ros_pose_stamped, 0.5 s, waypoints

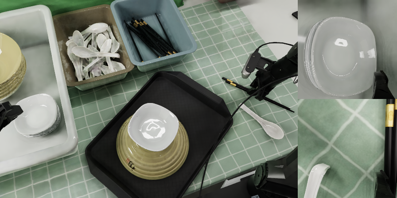R 284 -429 20, 15 17 -97, 68 -73 -2, 27. L 355 268 167, 53 -46 -71, 3 -83 56, 20. Camera 7 21 749, 43 -14 -89, -31 -95 0
right_pose: {position: {x: 0.2837, y: -0.4294, z: 0.0195}, orientation: {x: -0.924, y: -0.365, z: -0.103, w: 0.051}}
right_gripper: {position: 0.0265}
left_pose: {position: {x: 0.3553, y: 0.2683, z: 0.1668}, orientation: {x: 0.920, y: 0.094, z: 0.261, w: 0.276}}
left_gripper: {position: 0.0202}

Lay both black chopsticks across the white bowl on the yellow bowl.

right_pose: {position: {x: 0.2835, y: -0.4280, z: 0.0141}, orientation: {x: -0.925, y: -0.362, z: -0.101, w: 0.055}}
right_gripper: {position: 0.0279}
left_gripper: {position: 0.0196}
